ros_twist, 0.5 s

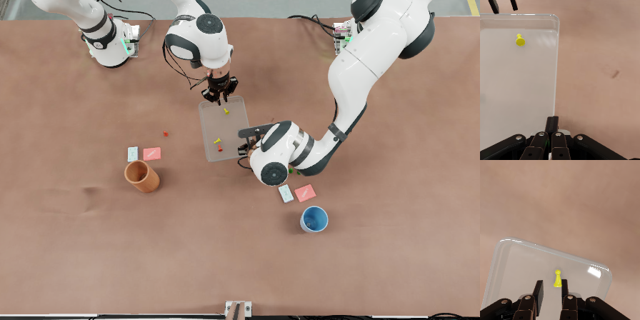R 270 -54 72, 4 1 -100, -47 88 -1, 25. L 426 60 30, -60 -13 -79, -21 98 0, 2. Camera 866 32 1037, -35 -2 -94, 0 100 -2

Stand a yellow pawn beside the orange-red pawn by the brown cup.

right_twist: {linear: {x: 0.000, y: 0.001, z: -0.013}, angular: {x: 0.00, y: 0.01, z: -0.01}}
right_gripper: {position: 0.025}
left_twist: {linear: {x: 0.000, y: 0.000, z: 0.000}, angular: {x: 0.00, y: 0.00, z: 0.00}}
left_gripper: {position: 0.000}
